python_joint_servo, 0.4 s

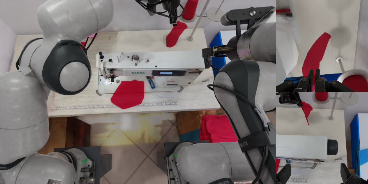R joints -1 -63 -9 -162 -7 127 -6, 353 -333 399, 48 -2 -88, 3 -100 4, 89. L joints -14 48 -36 -64 11 118 -126, 615 -246 257, -1 -33 -94, 99 -11 2, 9. Camera 47 -31 896, 33 -3 -94, -6 -100 1
right.servo_j([-0.010, -1.106, -0.150, -2.830, -0.120, 2.224, -0.113])
right.gripper.move(0.089)
left.servo_j([-0.239, 0.845, -0.629, -1.116, 0.193, 2.057, -2.193])
left.gripper.move(0.009)

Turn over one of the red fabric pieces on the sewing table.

left.gripper.move(0.000)
